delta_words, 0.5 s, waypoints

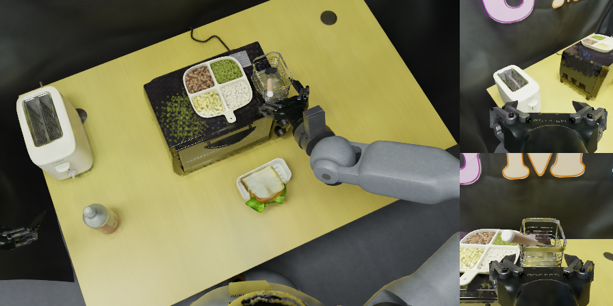R 111 994 512, -36 42 83, 92 0 40, 91. L -455 933 190, 22 57 79, 95 3 -29, 102. Camera 1249, 0 95 31, 100 0 0

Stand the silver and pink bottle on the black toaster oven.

R right 22 up 25 near 48 tipaway 0 open 7
